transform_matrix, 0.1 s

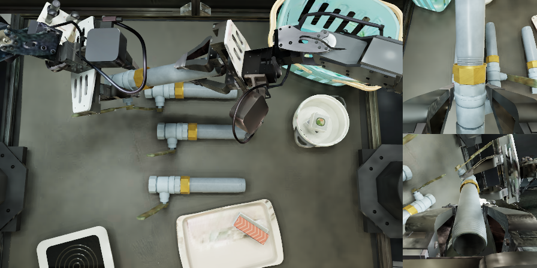R 199 12 231, 0 89 -46, 27 44 85, 33. L 198 109 177, 0 -66 -75, -100 0 1, 38. Camera 15 -5 734, 15 -2 -99, 1 -100 2
right matrix: -0.963 0.270 -0.001 0.199 0.123 0.444 0.887 0.012 0.240 0.854 -0.461 0.231; gripper: 0.033
left matrix: 0.006 -1.000 -0.002 0.198 -0.754 -0.003 -0.657 0.109 0.657 0.005 -0.754 0.177; gripper: 0.038

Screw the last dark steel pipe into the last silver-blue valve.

right matrix: -0.956 0.293 -0.009 0.193 0.128 0.445 0.886 0.017 0.264 0.846 -0.463 0.228; gripper: 0.000
left matrix: 0.003 -1.000 -0.012 0.192 -0.707 0.006 -0.707 0.104 0.707 0.011 -0.707 0.180; gripper: 0.000
